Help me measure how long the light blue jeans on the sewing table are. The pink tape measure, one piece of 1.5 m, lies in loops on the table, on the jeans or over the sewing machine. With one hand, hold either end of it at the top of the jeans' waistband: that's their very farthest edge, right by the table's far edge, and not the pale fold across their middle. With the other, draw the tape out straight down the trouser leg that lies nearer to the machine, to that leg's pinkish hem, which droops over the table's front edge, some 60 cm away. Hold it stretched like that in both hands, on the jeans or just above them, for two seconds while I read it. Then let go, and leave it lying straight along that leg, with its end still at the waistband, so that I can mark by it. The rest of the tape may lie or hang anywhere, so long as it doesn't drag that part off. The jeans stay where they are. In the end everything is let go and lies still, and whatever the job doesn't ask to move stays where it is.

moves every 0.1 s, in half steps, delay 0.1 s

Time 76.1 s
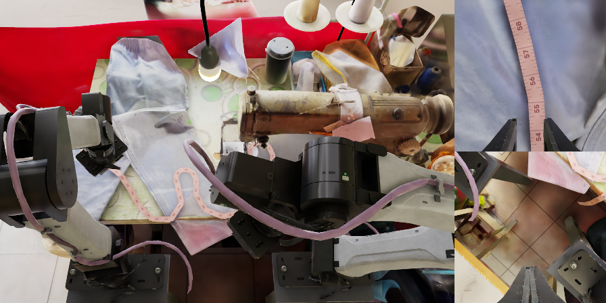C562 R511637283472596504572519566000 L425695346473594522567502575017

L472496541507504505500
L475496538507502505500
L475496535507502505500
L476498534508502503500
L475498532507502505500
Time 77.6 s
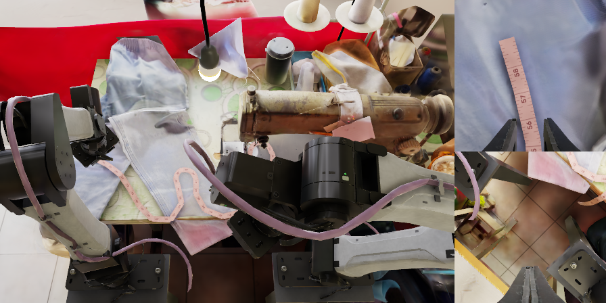C562 R511637283472596504572519566000 L419695352470592526568501574017

L500498506
hold
hold
hold
L502512490499486498500
L503522482500474497500
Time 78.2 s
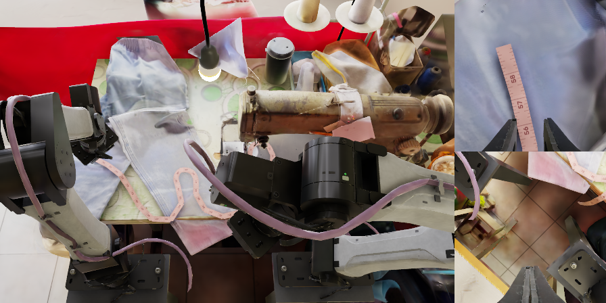C562 R511637283472596504572519566000 L418695353470592527567500574017

L501520483499474498500
L501520480500470500500
L500522479501468502500
L502524477501468502500
L503520479498476501500
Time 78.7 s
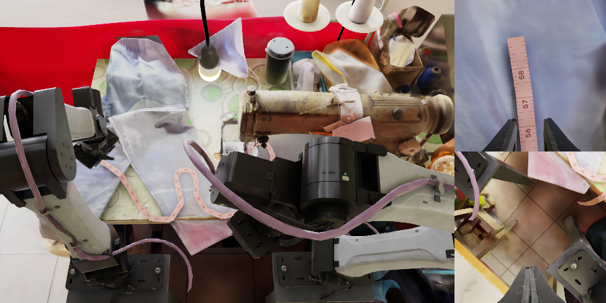C562 R511637283472596504572519566000 L418698352468592523554498584017

L503520479497484503500
L501520480497490503500
L503522482497494503500
L504526480495496504500
L504522480495496504500
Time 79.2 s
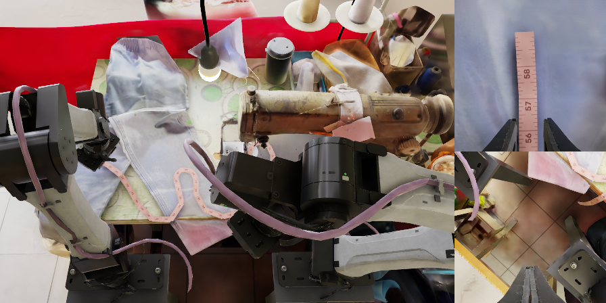C562 R511637283472596504572519566000 L418701351468592521549497587017

L503516482495496504500
L504510483
L504508483
L504508483
L504508480
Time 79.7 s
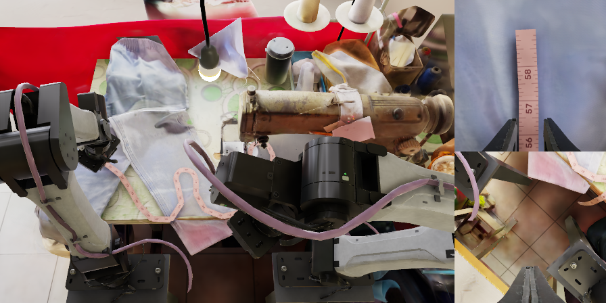C562 R511637283472596504572519566000 L418702351467592521548497587017

L504506483
L501504489
L500502494
L499502496
L502502496
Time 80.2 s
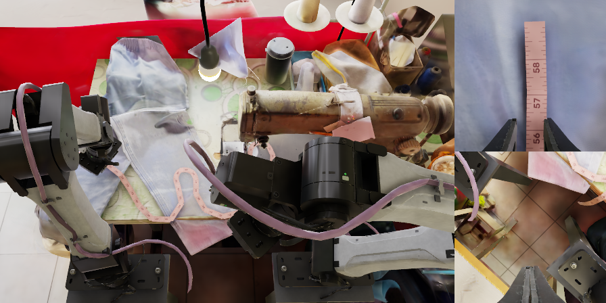C562 R511637283472596504572519566000 L418703349465592520548499588017

hold
L500506497
L500512497
L500518497
L500518503
L498516507
L500500500500500500500
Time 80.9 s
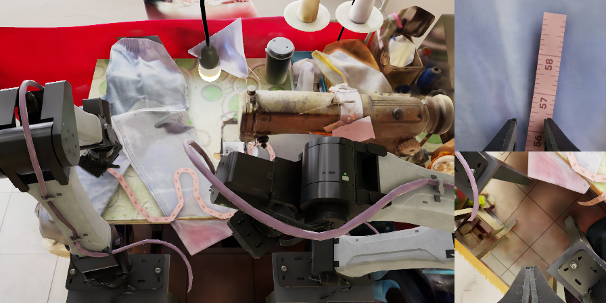C562 R511637283472596504572519566000 L418705348464592518547501588017

L500500500500500500500
hold
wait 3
L502500499499500498492
L502504499499500498492
L502504499499500498495
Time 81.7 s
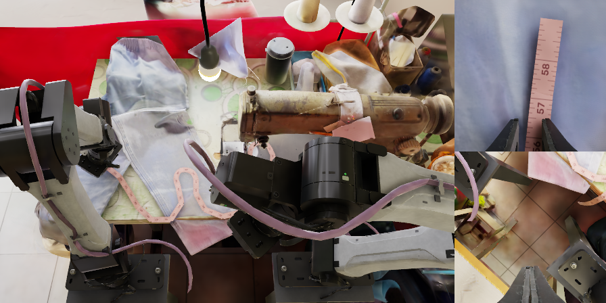C562 R511637283472596504572519566000 L418705348464592518547501588010

hold
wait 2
L497510505
L495514504
L497512505
L501512504
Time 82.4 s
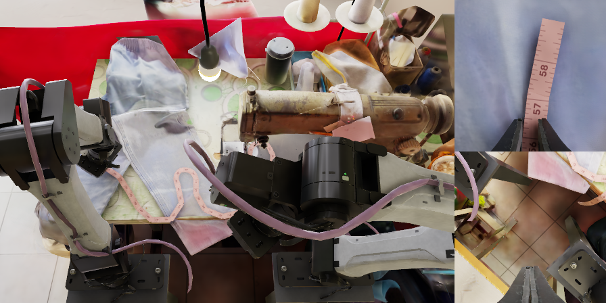C562 R511637283472596504572519566000 L417705348463591518547502588010

L501512504
L501510504
L501510504
L501510504
L503510503
L503510503
L503508503
L503508503
L503508503
L503508503
L503508503
L501508504500502497490
L500508503500502497490
L503510503
L505510503
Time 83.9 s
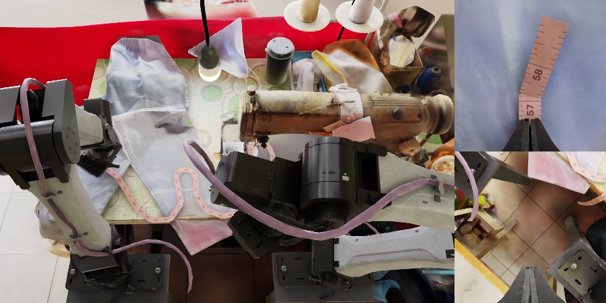C562 R511637283472596504572519566000 L417705348462591518547502588001

L505510503
L505510503
L505510503
L505510503
L505510503
L504510505
L500500500500500500499
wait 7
L499476498
L499450498
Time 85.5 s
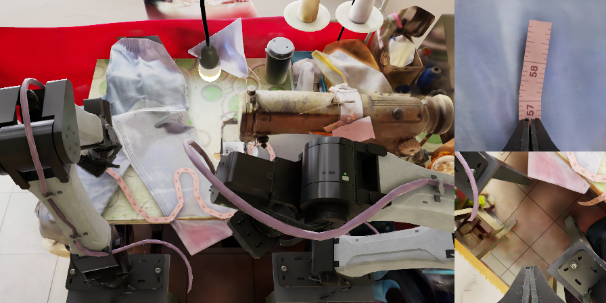C562 R511637283472596504572519566000 L417705348462591518547502588001

L504422502502504499499
L507396515507506499499
L507414520508506501499
L517420520508512501499
L526424512507518499499
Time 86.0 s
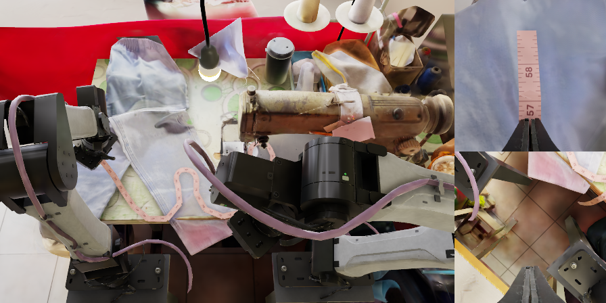C562 R511637283472596504572519566000 L418693349462591519548501588001

L526420515509520498499
L527404525513522499499
L531400529514524498499
L531410523511524498499
L531406523511524498499
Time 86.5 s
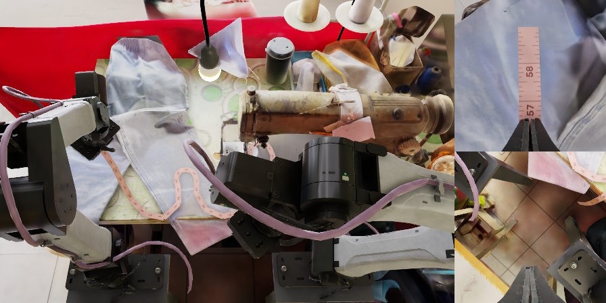C562 R511637283472596504572519566000 L423679351466590528558497582001

L531404523511524498499
L528412523511524498499
L529408530514526498499
L530408535514528498499
L526422533513524499499
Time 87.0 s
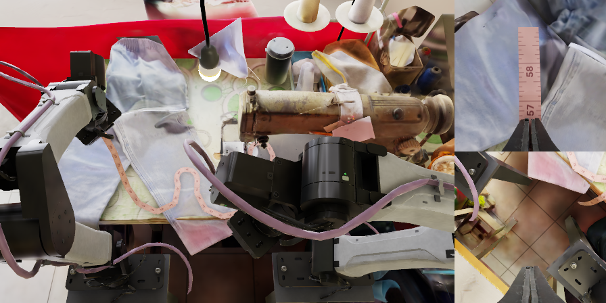C562 R511637283472596504572519566000 L428666355470589535567493574001

L525420544514526498499
L526418551517528498499
R489522518499500496514 L525414568521528500499
R479542534499500493506 L526420581524528503499
R471562549498498489500 L520438586522524504499
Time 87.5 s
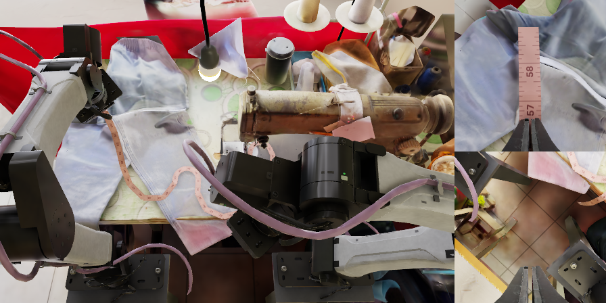C562 R511639285473596504573518565008 L432653365476585546576487563001

R464568553499494490500 L516448592522522504499
R465554541499492496505 L511452580522518504499
R462550541499490498506 L509452590525520505499
R463550546499492498505 L509450598528520505499
R467548542500494497500 L506452593527518503499
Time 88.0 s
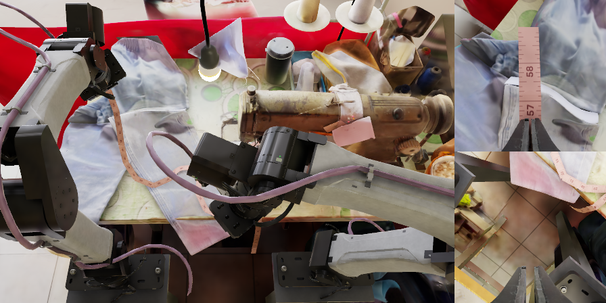C562 R506651295482598503575512565006 L433650378479583552582486555001

R470556542500494494500 L504452600530518503499
R467554545499494496500 L503452604530518503499
R471552543499494496500 L502452599530518503499
R470556545499494493506 L501452605531518505499
R470558545500494494506 L500450606531518505499
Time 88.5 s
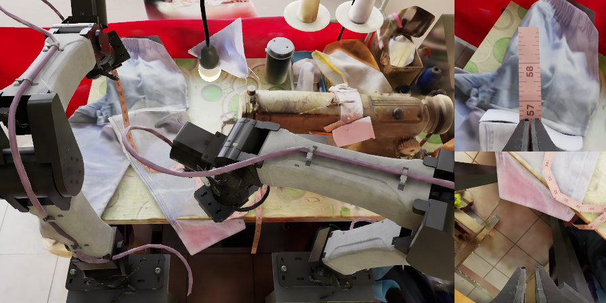C562 R500662303488599501575508566008 L435650392483578560587484547001

R473552542500496494500 L496448602531516505499
R473552548500496494500 L494448603531516505499
R471554552500496494500 L493448604531516505499
R471548549500498494500 L490446599531516505499
R467546553502498496506 L492446600531516505499
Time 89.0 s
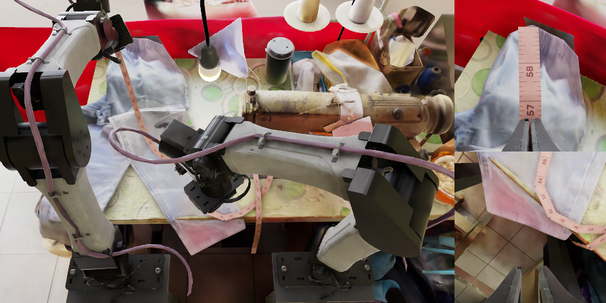C562 R496674310495600498575505566011 L435649409486572568590482538001

R468540552503496497506 L492448594529516506499
R471538552505496496500 L492446594529516506499
R482528540 L492450570525512505499
R485524534503498497500 L491450553524510503499
R488520532502498496500 L491450542521508503499
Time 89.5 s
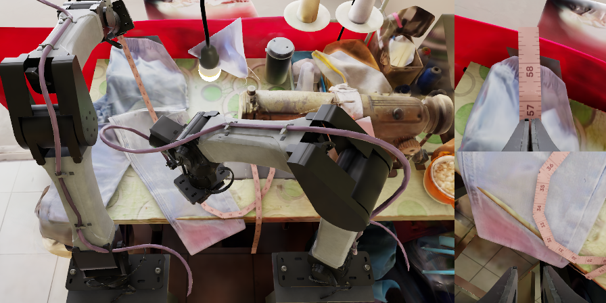C562 R491681317497600498574504567016 L435649421489568573593481532001

R488522532 L491450542521508503499
R492522528500500494500 L491452542521508503499
R496518522 L490456538521506503499
R496516522502500496500 L491456535518506503499
R497514521 L491454535518506503499
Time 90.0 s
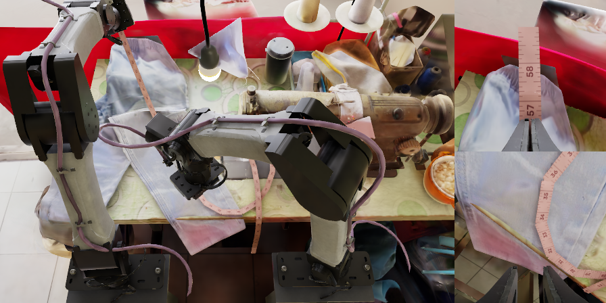C562 R489685320499600497574502567016 L435648424490566575594480529001

R497516521502498496500 L491452535518506503499
R497514521 L489456530518506503499
R499510517 L490458525517504501499
R501506513 L490460525517504501499
R504504510 L488458523517504501499
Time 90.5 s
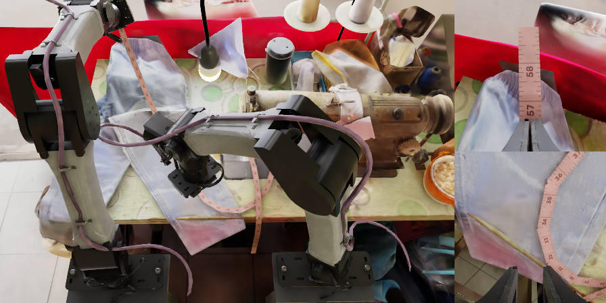C562 R487687322500600498574502568016 L435648426491565576594480528001

R504504510 L490458522517504501499
R504504510 L490456522518504503499
R504504510 L490456522518504503499
R504504507 L491460521515504502499
R504502505 L495468515511502501499
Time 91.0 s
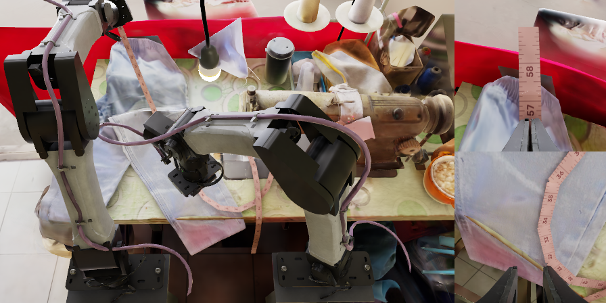C562 R488687323500600498574501568016 L433645428492561579594479526001

L499480508506502500499
L501496502
L503504497
L500506497
L500506497
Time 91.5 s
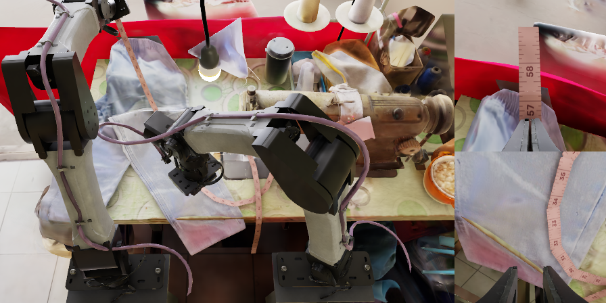C562 R488687323501600498573501568016 L433642429492558581595479524001

L500506497
L500506497
L500506497
L500506497
L500506497
L500506497
L500506497
L502504499
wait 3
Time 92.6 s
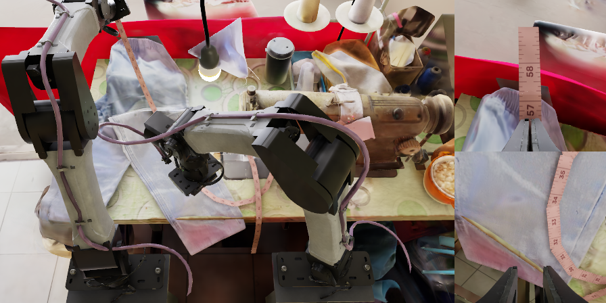C562 R488687323501600498573501568016 L433642429492559580595479525001

hold
R511526506499494498500
R520548511499488498500
R522552513500486500500
R523554509500484500500
R514546509503482503500
R511542509503482503500
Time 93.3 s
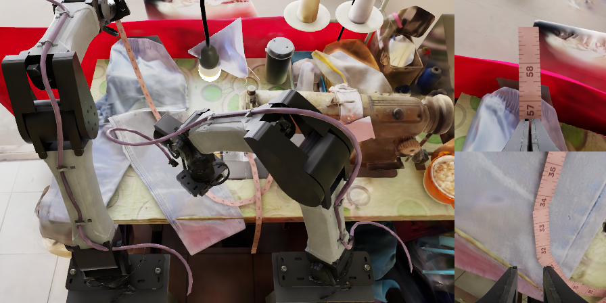C562 R492695325502600497569501572016 L433643429492559580595479525001

R509538508503484503500
R510530505501488502500
R505526503501492502500
R506526500501494502500
R506528498
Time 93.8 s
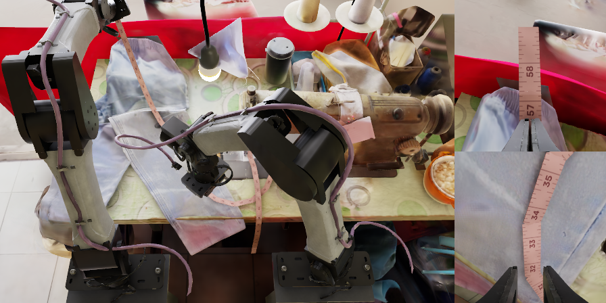C562 R493700327501600498565501576016 L433643429492559580595479525001

R507528496
R507528496
R506522498
R507516496
R505510496
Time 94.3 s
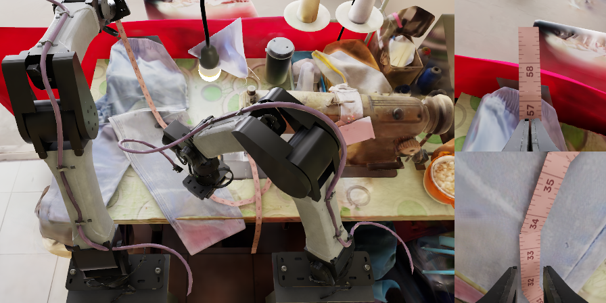C562 R493703327501600498564501577016 L433643429492559580595479525001

R506508495
R508508493
R508508493
R506506495
hold
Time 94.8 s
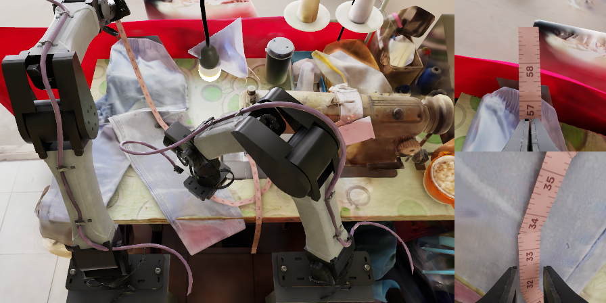C562 R494704327501600498564501577016 L433643429492559580595479525001

hold
R500506500
R502512499
R502516499
R502520499
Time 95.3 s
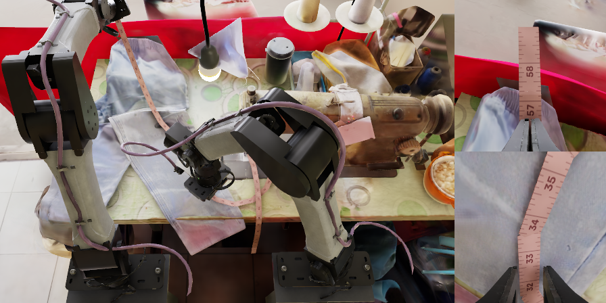C562 R494705327501600498564501577016 L433643429492559580595479525001

R500520500
R498520501
R500500500
hold
R500498500
R498496501
R497494500
R497492500
R497492500
R497490500
R497488500
R497486500
R496484498
R496484498
R496484498500500500492
R497486500500500500492
R496486498
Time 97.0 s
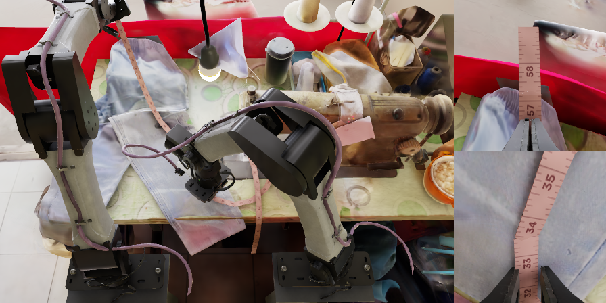C562 R495706327502600499564500577011 L433643429492559580595479525001

R493488498
R490488501
R488488505502500506500
R488498505502502506500
R490500506502502506500
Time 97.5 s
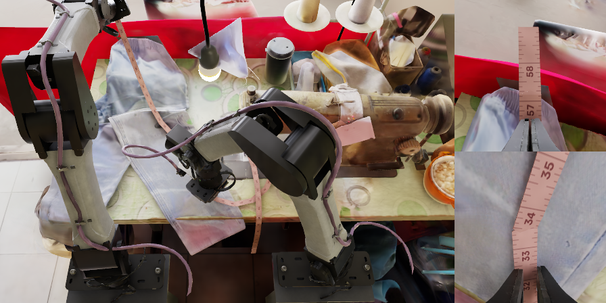C562 R496706326504600498564499577008 L433643429492559580595479525001

R490502504
R490502504
R491502502
R493516504
R493518504
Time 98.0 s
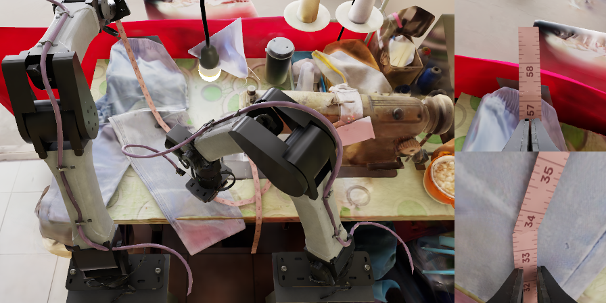C562 R495706327503600498564500577008 L433643429492559580595479525001

R496518501
R500518497
R505518493
R506530492
R506534492
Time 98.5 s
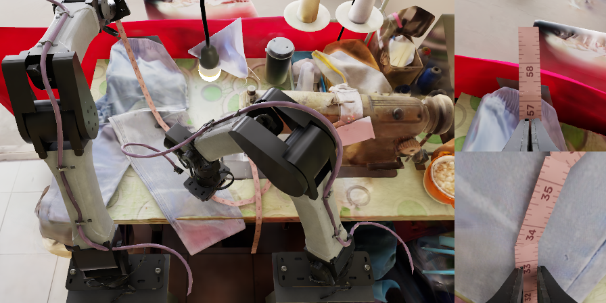C562 R493706328500600500564500577008 L433643429492559580595479525001

R508530491
R509528489
R509528489
R509536489496500495491
R509538489496500495491
